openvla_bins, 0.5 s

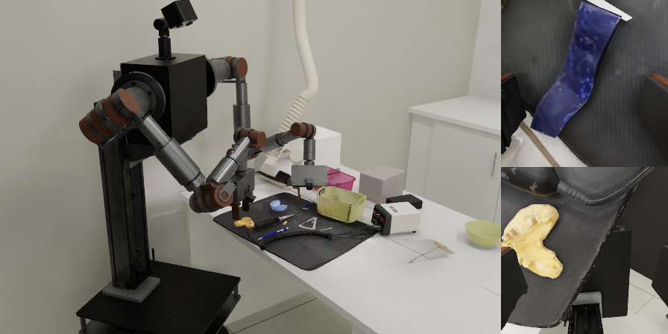R -34 161 1859, 1 94 34, -42 31 -85, 71. L 235 137 2102, -2 100 0, -100 -2 7, 66. Camera 870, 0 -94 -34

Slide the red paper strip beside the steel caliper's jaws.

128 128 128 128 128 128 255 128 128 128 128 128 128 198
